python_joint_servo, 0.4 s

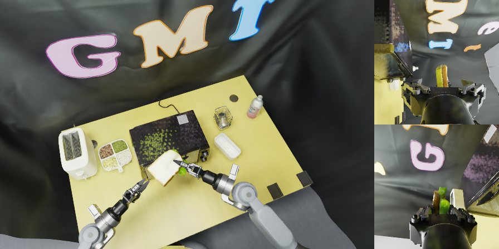R joints -63 39 10 128 135 -24 13, 412 -10 355, 47 88 -6, 12 -13 -98, 34. L joints 115 -53 -41 -132 -114 23 19, 350 109 329, 71 -69 15, -18 3 98, 102. Camera 67 -23 1338, 47 -3 -88, -3 -100 2
right.servo_j([-1.101, 0.677, 0.179, 2.233, 2.351, -0.425, 0.231])
right.gripper.move(0.034)
left.servo_j([2.014, -0.918, -0.724, -2.305, -1.982, 0.403, 0.327])
left.gripper.move(0.102)

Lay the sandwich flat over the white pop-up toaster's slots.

right.gripper.move(0.000)
left.servo_j([1.973, -0.920, -0.626, -2.319, -2.048, 0.389, 0.293])
